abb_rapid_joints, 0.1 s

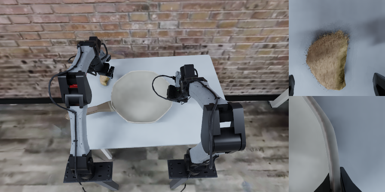R joints 2 87 54 -36 -21 13, 326 -156 86, 33 38 -86, -4 -91 -42, 7. L joints -2 140 130 -71 3 15, 510 202 61, 14 -6 -99, -29 -96 2, 98. Camera -138 -33 829, 54 0 -84, -3 -100 -2
T_ROB_R: MoveAbsJ [2.2,86.5,54.0,-35.7,-21.5,12.8], vmax, fine, tool0;
T_ROB_R: g_MoveTo 7.2;
T_ROB_L: MoveAbsJ [-2.2,140.5,129.9,-70.9,3.4,14.5], vmax, fine, tool0;
T_ROB_L: g_MoveTo 98.2;

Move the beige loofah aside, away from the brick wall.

T_ROB_R: g_MoveTo 0.0;
T_ROB_L: MoveAbsJ [-2.2,142.2,128.4,-67.5,2.6,13.2], vmax, fine, tool0;
